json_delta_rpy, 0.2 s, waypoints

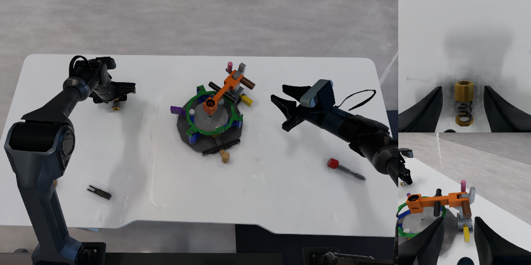R 388 -182 202, 65 67 -35, 71 -70 -1, 32. L 473 286 23, 23 2 -97, 10 -99 0, 46. Camera 2 1 852, 40 2 -92, 2 -100 -1

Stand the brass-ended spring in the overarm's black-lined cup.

{"right": {"position": {"x": 0.3, "y": -0.1, "z": -0.1}, "rotation": {"roll": 0.1, "pitch": 0.1, "yaw": 0.0}, "grip": 0.33}, "left": {"position": {"x": 5.5, "y": -0.4, "z": -4.1}, "rotation": {"roll": 0.2, "pitch": -0.9, "yaw": -0.9}, "grip": 0.47}}
